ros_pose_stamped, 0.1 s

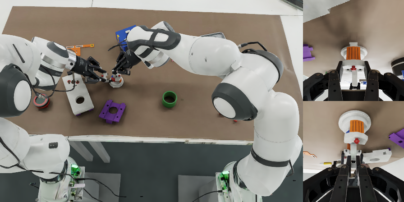R 434 181 94, -15 69 -70, -98 -22 -1, 12. L 425 240 60, 6 -71 -71, 100 8 0, 43. Camera -181 9 1031, 44 0 -90, 3 -100 2
right_pose: {position: {x: 0.4339, y: 0.1813, z: 0.0938}, orientation: {x: -0.722, y: 0.576, z: 0.299, w: 0.242}}
right_gripper: {position: 0.0119}
left_pose: {position: {x: 0.4248, y: 0.2402, z: 0.0603}, orientation: {x: 0.628, y: 0.677, z: -0.259, w: 0.283}}
left_gripper: {position: 0.0434}

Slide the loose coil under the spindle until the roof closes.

right_pose: {position: {x: 0.4317, y: 0.1779, z: 0.0939}, orientation: {x: -0.717, y: 0.581, z: 0.300, w: 0.243}}
right_gripper: {position: 0.0000}
left_pose: {position: {x: 0.4273, y: 0.2365, z: 0.0580}, orientation: {x: 0.631, y: 0.673, z: -0.265, w: 0.281}}
left_gripper: {position: 0.0030}
